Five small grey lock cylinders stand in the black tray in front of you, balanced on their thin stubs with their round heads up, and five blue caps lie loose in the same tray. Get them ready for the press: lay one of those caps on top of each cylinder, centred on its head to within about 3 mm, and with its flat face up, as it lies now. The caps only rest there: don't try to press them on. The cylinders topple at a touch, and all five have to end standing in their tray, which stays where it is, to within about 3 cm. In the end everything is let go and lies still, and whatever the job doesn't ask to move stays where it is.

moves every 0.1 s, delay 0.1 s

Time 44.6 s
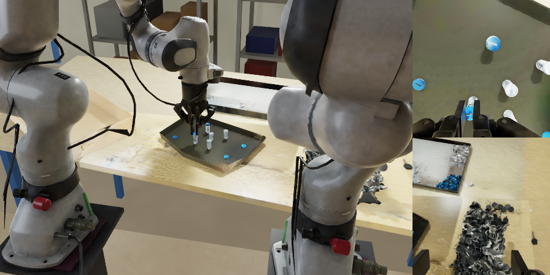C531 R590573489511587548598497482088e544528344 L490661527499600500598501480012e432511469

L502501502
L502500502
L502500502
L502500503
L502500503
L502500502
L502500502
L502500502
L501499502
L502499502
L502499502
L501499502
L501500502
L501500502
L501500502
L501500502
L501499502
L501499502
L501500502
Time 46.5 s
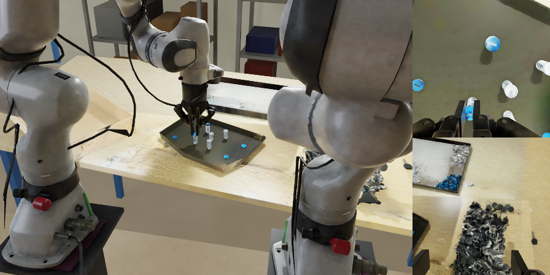C531 R590573489511587548598497482088e544528344 L490661527500600500598500480012e433512469

hold
hold
hold
L500500501500500500517
L500500501500500500517
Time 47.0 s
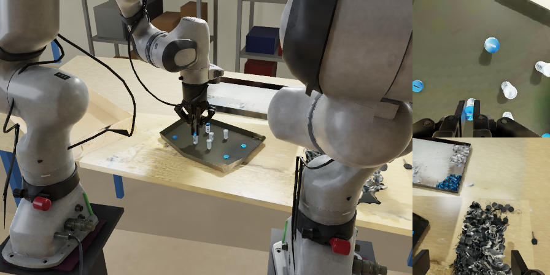C531 R590573489511587548598497482088e544528344 L490661527500600500598500480012e433512470

L500499500500500500517
L500499500500500500508
L500492500
L500485500
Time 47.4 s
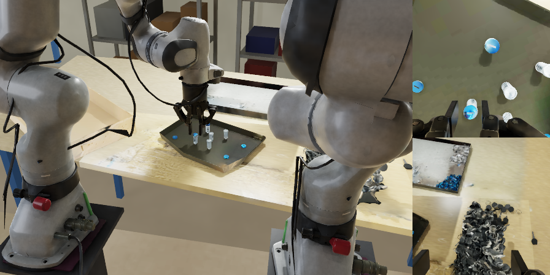C531 R590573489511587548598497482088e544528344 L490661527500600500598500480029e433512470

L491481504
L481478506
L462489511
L448501515
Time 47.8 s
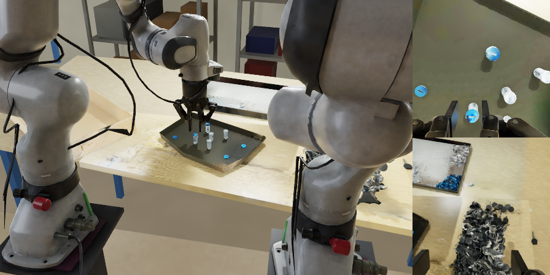C531 R590573489511587548598497482088e544528344 L490659530500600502598500480029e432511469

L446514513
L452523509
L472525503
L487525498
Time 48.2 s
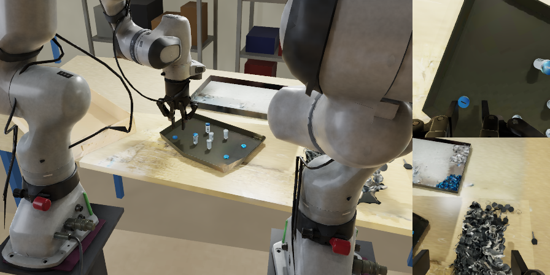C531 R590573489511587548598497482088e544528344 L475662536499600501598501482029e429512471

L497519496
L500514496
L500508497
L499505499
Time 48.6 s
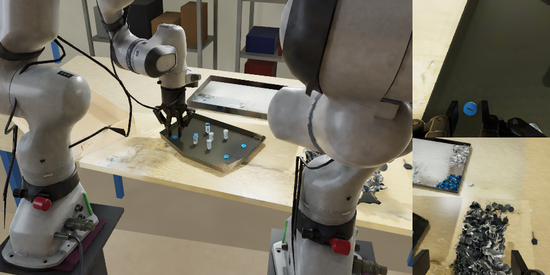C531 R590573489511587548598497482088e544528344 L473668536500600500598500481029e429514475

L499503499
L499502499
hold
hold
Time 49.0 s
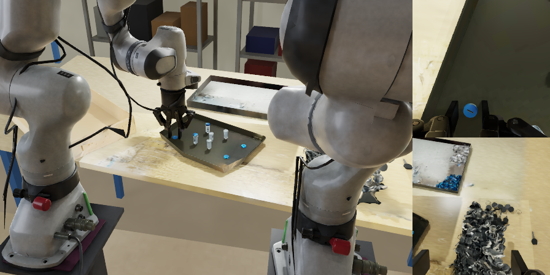C531 R590573489511587548598497482088e544528344 L473669536500600500598500481029e429515476

hold
hold
L500500499500501500471
L500500499500501500471
L499500499500501500474
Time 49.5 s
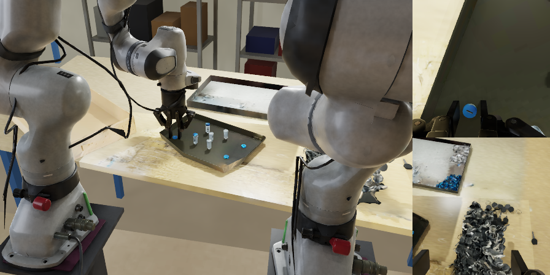C531 R590573489511587548598497482088e544528344 L473670536500600500598500480021e430515476

L499500499500501500484
L499488499500501500488
L499477499500501500488
L509464497500501500488
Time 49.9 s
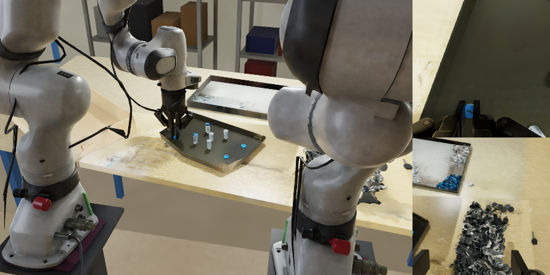C531 R590573489511587548598497482088e544528344 L473669536500600500598500480012e430514476

L518453494
L536455488
L551461483
L561474479497499500490
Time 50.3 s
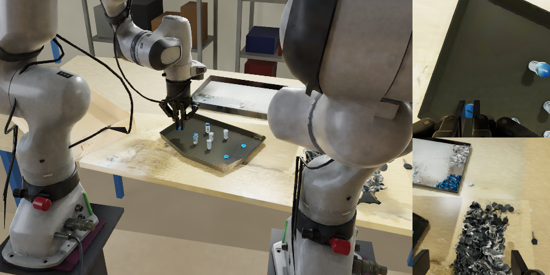C531 R590573489511587548598497482088e544528344 L480660537500600503598500478012e429512471

L566485478496498500490
L556497481496497500490
L547506486496497500490
L528512491496497501490
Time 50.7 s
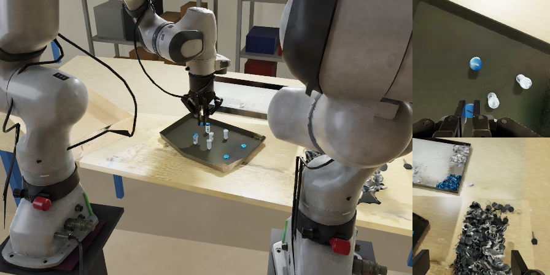C531 R590573489511587548598497482088e544528344 L498655531501600503597500477012e434512469

L514514496496497501490
L505511499497498502490
L501508500498498502490
L500504501
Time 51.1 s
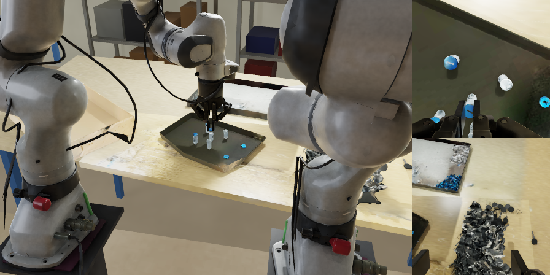C531 R590573489511587548598497482088e544528344 L503659530501600501598499478012e437514472

L500502500
L500501500
L500501500
hold
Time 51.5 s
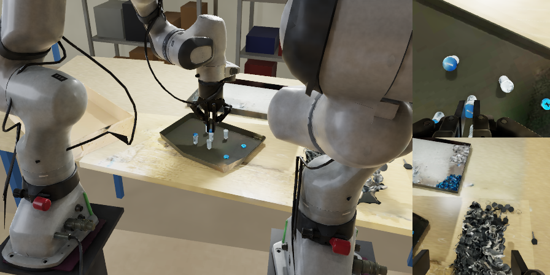C531 R590573489511587548598497482088e544528344 L503660530501600501598500478012e437515473

hold
hold
hold
hold
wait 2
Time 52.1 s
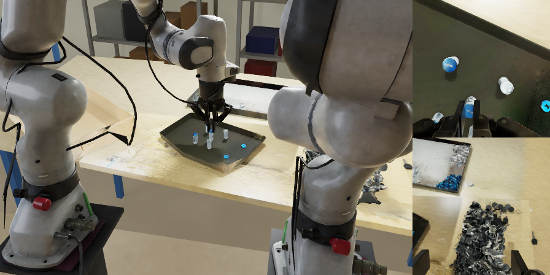C531 R590573489511587548598497482088e544528344 L503661530500600501598500479012e438515473

hold
hold
hold
hold
